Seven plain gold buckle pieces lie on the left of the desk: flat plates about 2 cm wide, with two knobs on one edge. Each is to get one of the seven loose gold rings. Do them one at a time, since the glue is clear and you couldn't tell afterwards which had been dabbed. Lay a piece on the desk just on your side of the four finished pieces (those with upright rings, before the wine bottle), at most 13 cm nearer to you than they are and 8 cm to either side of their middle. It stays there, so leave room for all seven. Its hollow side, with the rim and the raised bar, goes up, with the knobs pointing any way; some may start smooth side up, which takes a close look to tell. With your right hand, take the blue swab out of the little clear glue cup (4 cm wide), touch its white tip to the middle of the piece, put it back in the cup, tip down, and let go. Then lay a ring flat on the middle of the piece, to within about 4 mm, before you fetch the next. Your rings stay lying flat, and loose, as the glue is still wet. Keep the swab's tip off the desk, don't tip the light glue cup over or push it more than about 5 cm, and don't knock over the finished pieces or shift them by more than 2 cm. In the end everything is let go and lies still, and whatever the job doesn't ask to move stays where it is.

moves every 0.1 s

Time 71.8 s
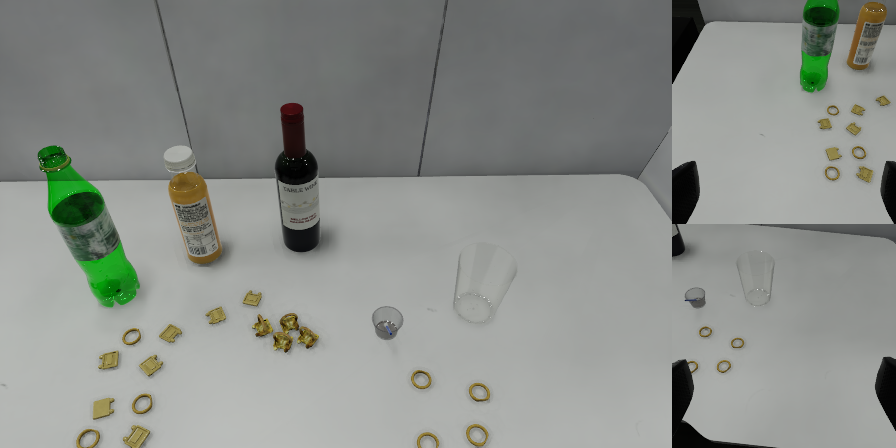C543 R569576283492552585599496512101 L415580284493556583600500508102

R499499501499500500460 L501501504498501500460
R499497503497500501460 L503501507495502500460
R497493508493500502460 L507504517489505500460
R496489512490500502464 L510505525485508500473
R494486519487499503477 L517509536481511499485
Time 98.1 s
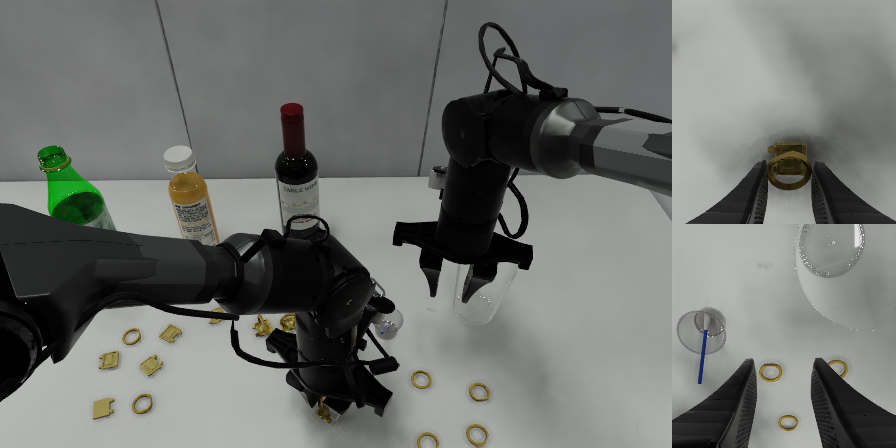C543 R536615343500600499596500473029 L500635317499600499585500447024

L499512499
L498511499
L498509498
L498507498
L498506499
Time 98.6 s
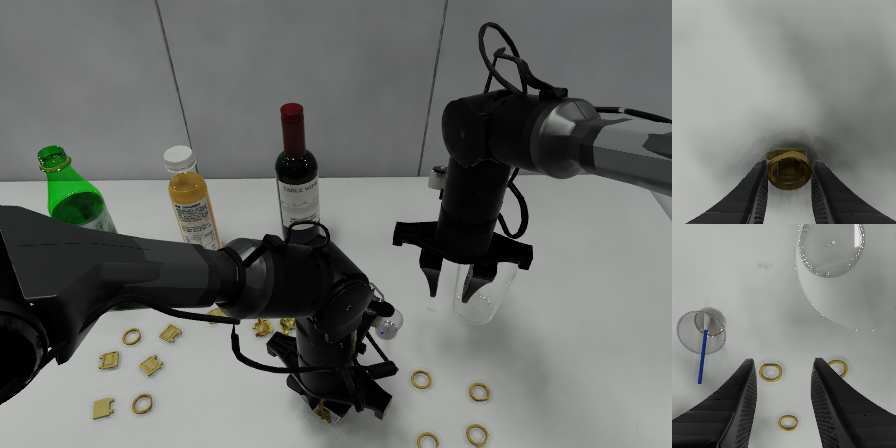C543 R536615343500600499596500473029 L500636317500600500584500446024

L498506499
L498506499
L498505499
L499503499
hold
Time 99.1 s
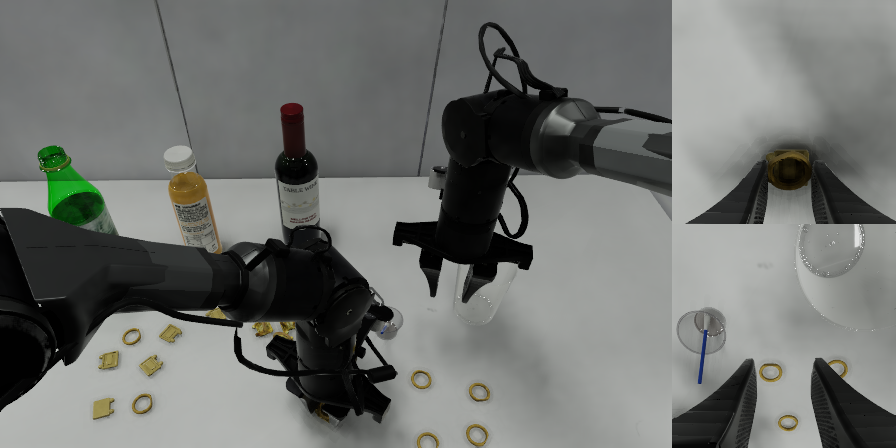C543 R536615343500600499596500473029 L499638317499600499584501446024

hold
hold
L500499500499500500514
L500499500499500500514
L500494500499500500509
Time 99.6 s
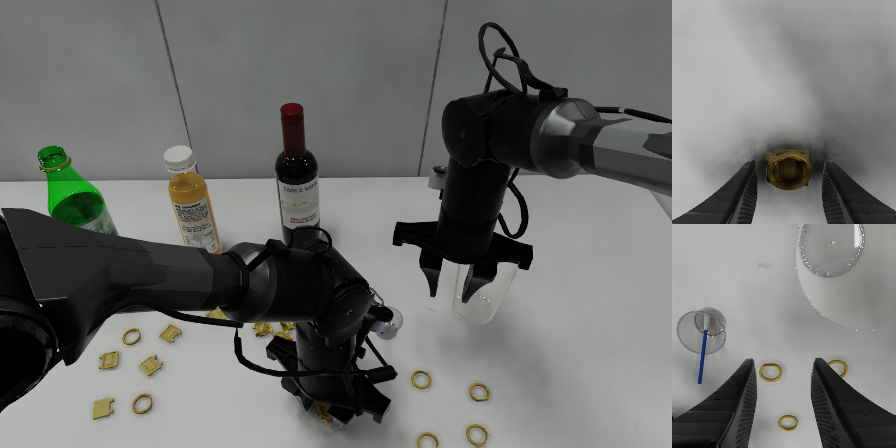C543 R536615343500600499596500473029 L499638316499600499585501447036

L499489500
L492481503500498500500
L484474505500496500500
L469476509501492501500
L454484510501488502500
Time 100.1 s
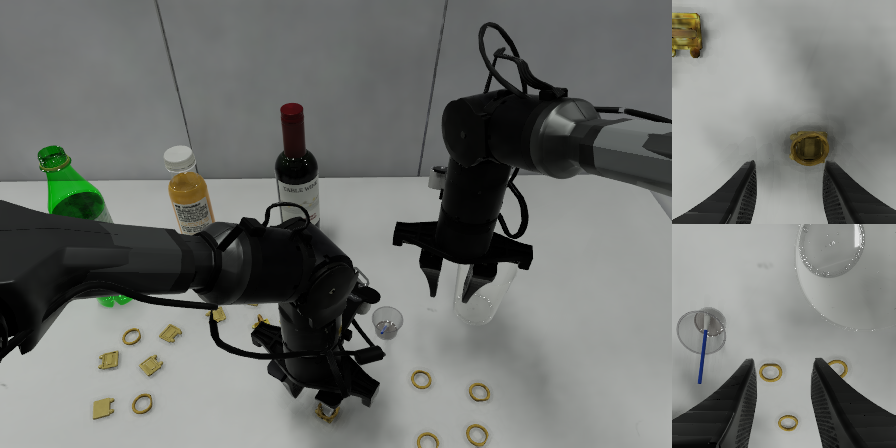C543 R536615343500600499596500473029 L494632318499600499587501451036

L440492512501483502500
L433495515502480501500
L429496519505477499500
L426496521506475498500
L425496522508474498500
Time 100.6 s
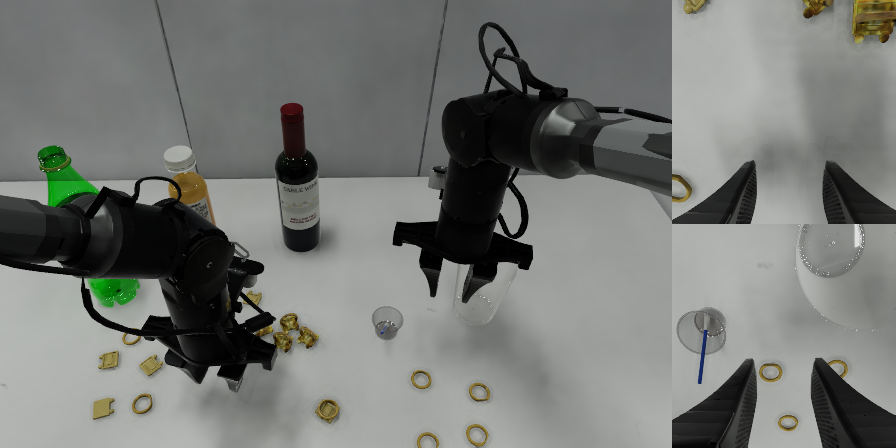C543 R536615343500600499596500473029 L465631324497600501598504479036

L425496522508473498500
L429496520509473498500
L432497519509474498500
L441497517508477499500
L449498515508480499500
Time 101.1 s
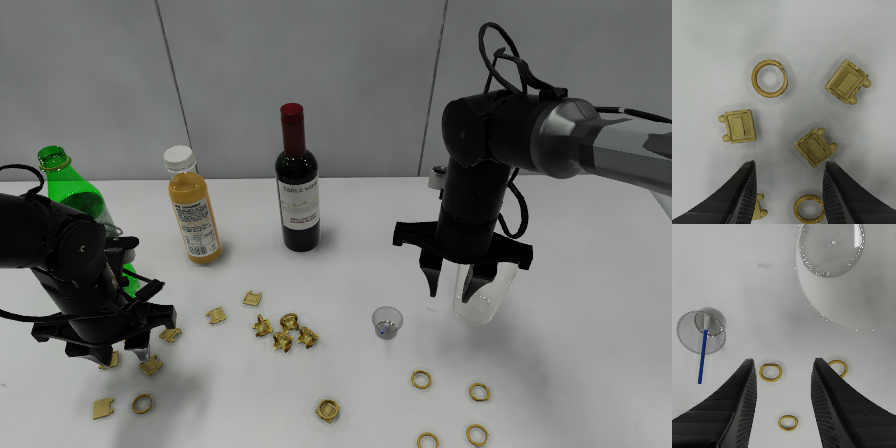C543 R536615343500600499596500473029 L437630331496599510599502516036

L464501511506486499500
L475505508505490499500
L487506505503495500500
L494507503502498500500
L498506501
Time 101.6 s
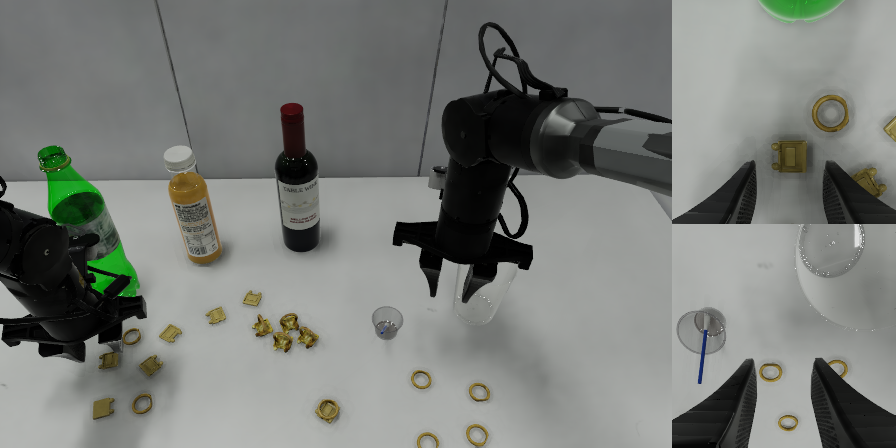C543 R536615343500600499596500473029 L429632334495599514596501526036

L499504500
L499502500
hold
hold
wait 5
L499503501500500500505
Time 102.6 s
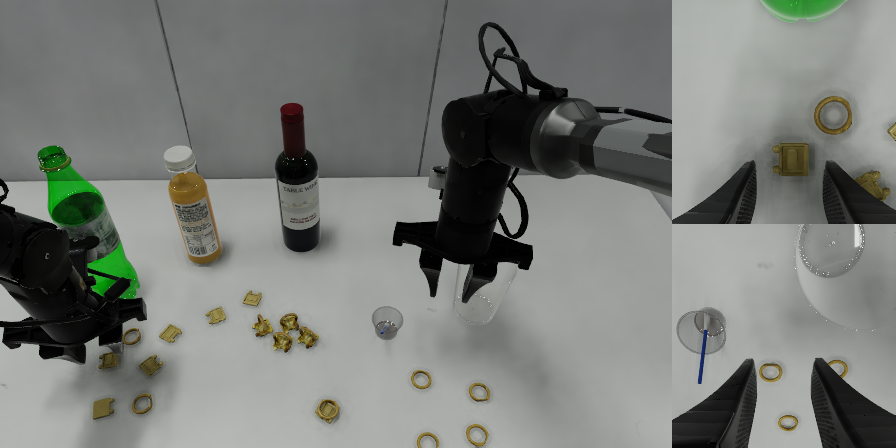C543 R536615343500600499596500473029 L429633334495599515596501527037

L499506502500500500505
L500511502
L500514501
L500513501
L500511500
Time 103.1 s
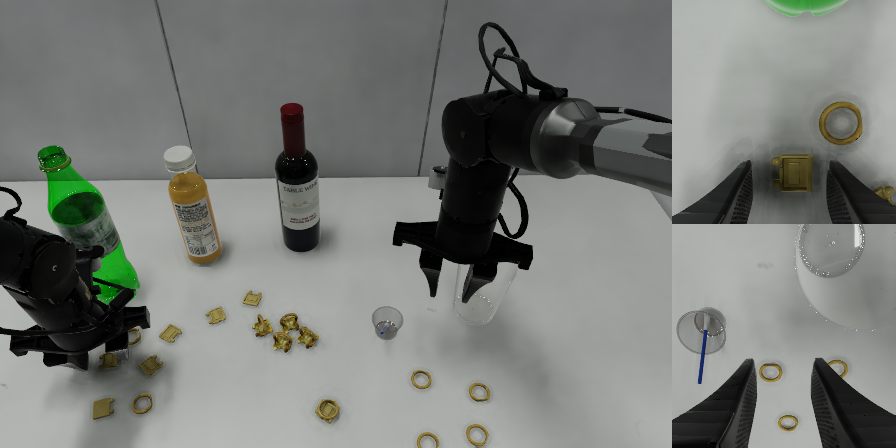C543 R536615343500600499596500473029 L429637334495599514596501527040

L500506501
L500503501
hold
hold
hold
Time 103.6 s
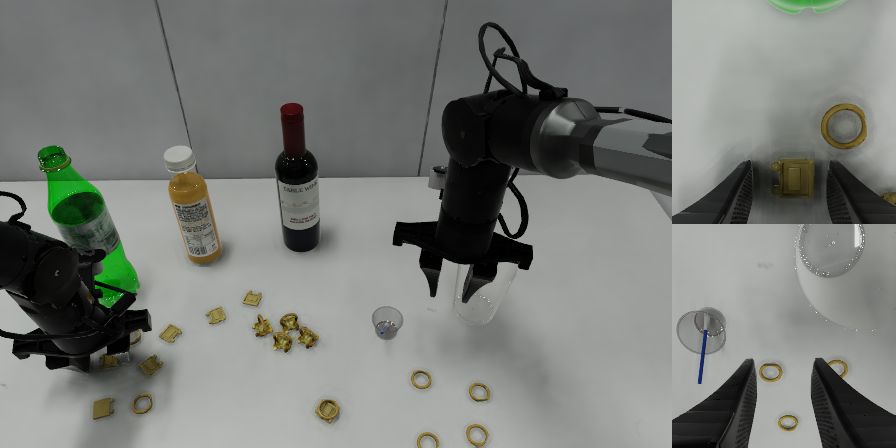C543 R536615343500600499596500473029 L429639334495599514596501527040

L500500500500500500474
L500500500500500500474
L501501500500500500485
hold
L501494500
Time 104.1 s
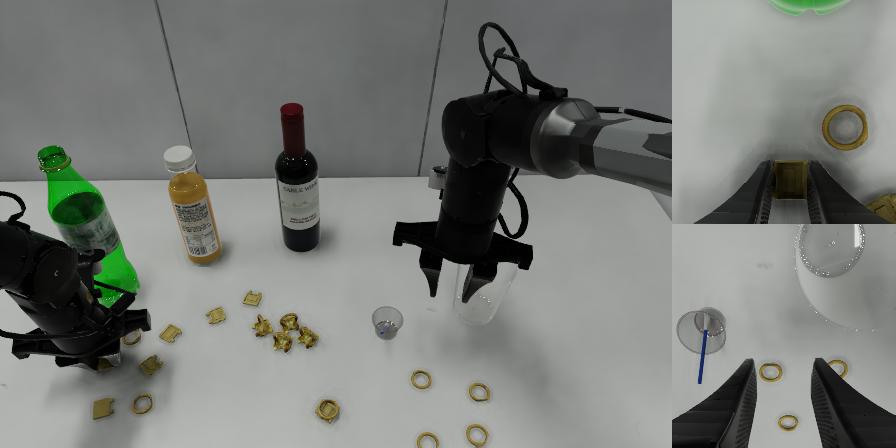C543 R536615343500600499596500473029 L429639335495599515596501527019

L501488500
L511480499499503500506
L521472499499505500500
L539475498498509500500
L553481496498512500500
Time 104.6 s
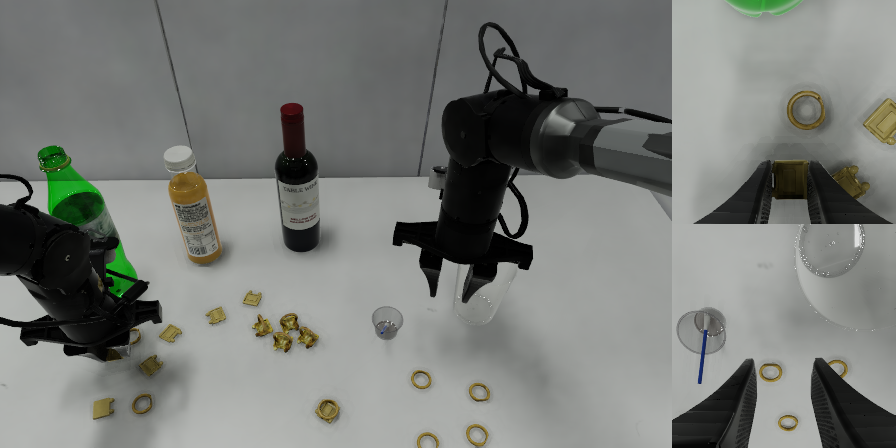C543 R536615343500600499596500473029 L436633334495599514598502520019

L567488494498514500500
L575492493498514500500
L580496492498514500500
L583497491498514501500
L582497490499512500500
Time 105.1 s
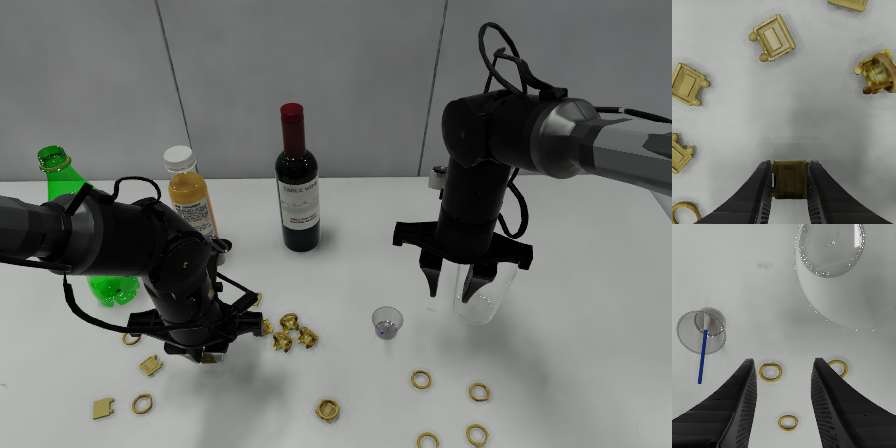C543 R536615343500600499596500473029 L467632332498599513600502499019

L580497490501510500500
L571497492502508500500
L564496493502506500500
L547499494501504500500
L535502495501503500500
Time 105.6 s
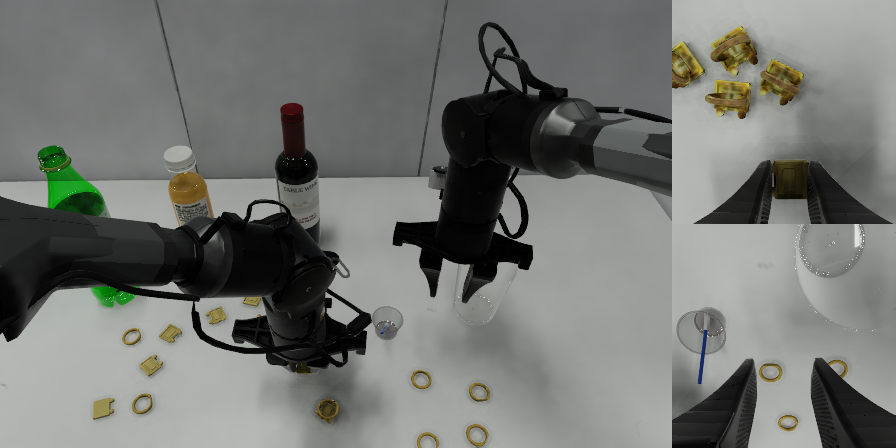C543 R536615343500600499596500473029 L494633329501599515599500489019

L518508496
L508512497
L503511498
L502510499
L502505499
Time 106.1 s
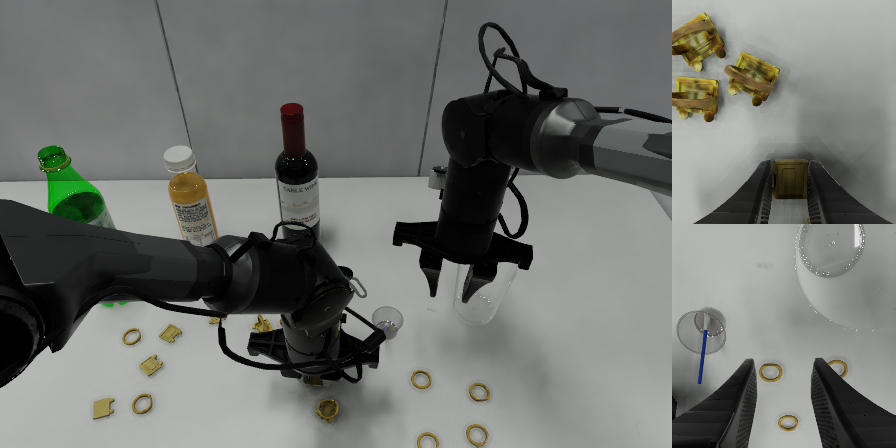C543 R536615343500600499596500473029 L496638328500599515599502489019

L502502498
L502499498
L502498498
L502498498
L502498498
L501498499
L501498499
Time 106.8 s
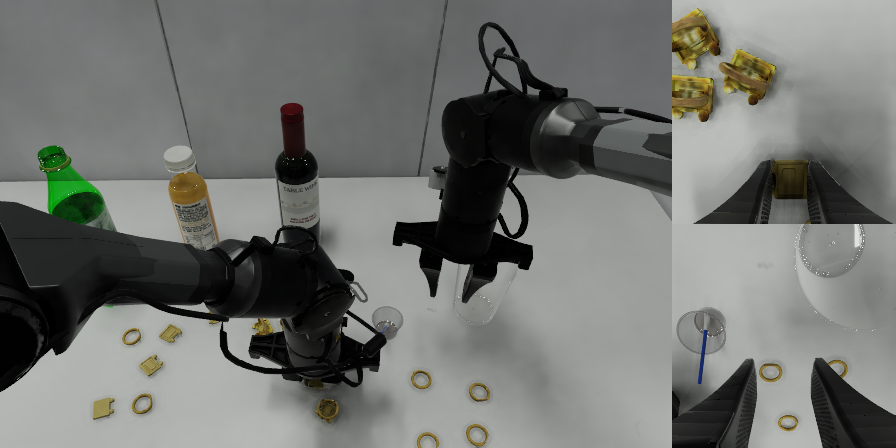C543 R536615343500600499596500473029 L497639328500599515599502488019

hold
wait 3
L500498500500500500516
L500498500500500500516
L499494500500500500510
L499489500
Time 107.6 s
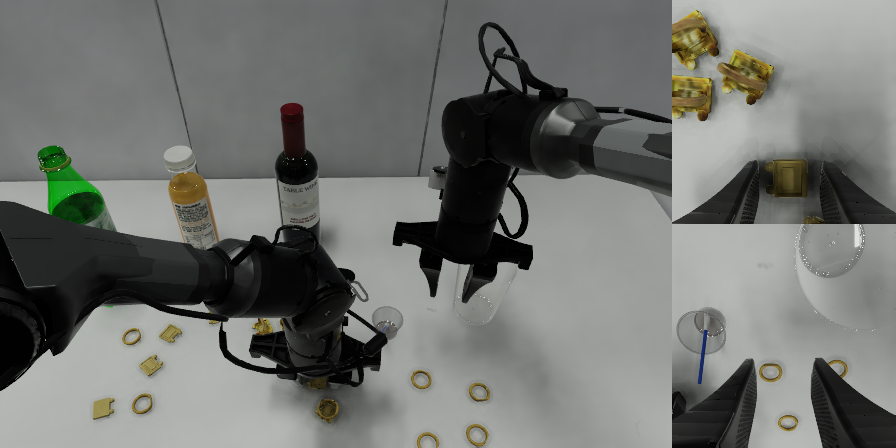C543 R536615343500600499596500473029 L497638328501599516599501488033

L488483498498502501500
L478480496497503502500
L459485493494505503500
L445492491492505504500
R489501498 L432499489490505504500
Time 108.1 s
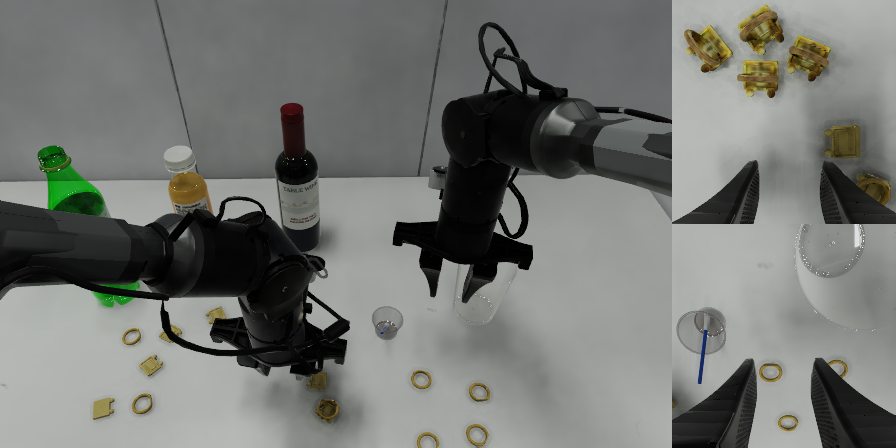C543 R536615343500600499596500473029 L484631326499599512598504481033

R478503495 L427501487490505503500
R461511490500501500500 L426501487491503501500
R449517487 L428500488493501499500
R452524489500503500500 L437500490495499497500
R460528492500503500500 L443501492496498497500
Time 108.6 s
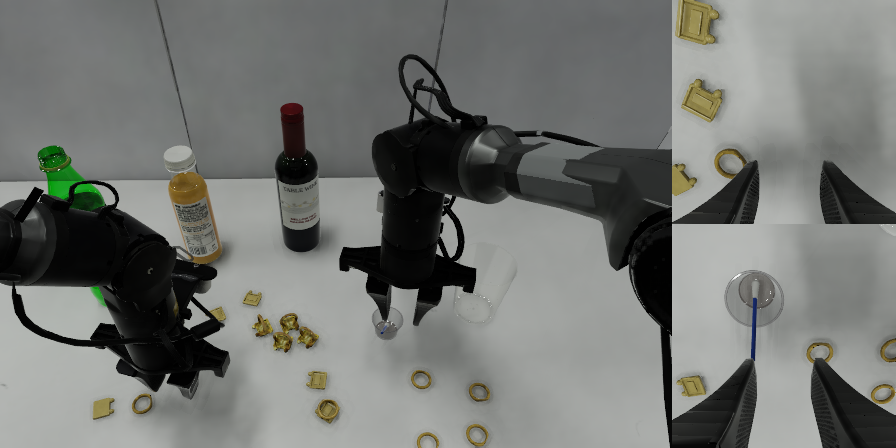C543 R520621338502600496597497474029 L454630320496600500597504478033

R477529498501503501500 L459505495498498497500
R489529501501503501500 L471508497499498497500
R496523502501503501500 L486509499500498497500
R500519500 L495508501
R502512499 L500505502
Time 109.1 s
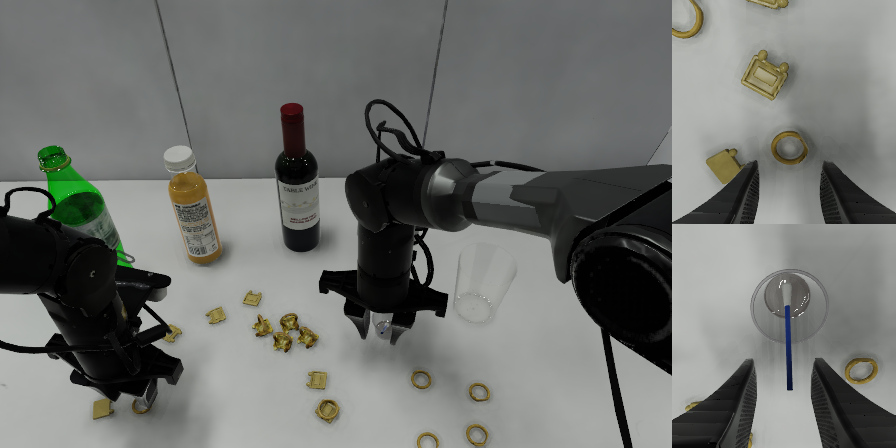C543 R516630338501600497596498472029 L444632319498600499598501478033

R502507499 L501504501
R502504499 L500504500
R502504499 L500504500
R502504499 L500503500
R501503499 L500503500
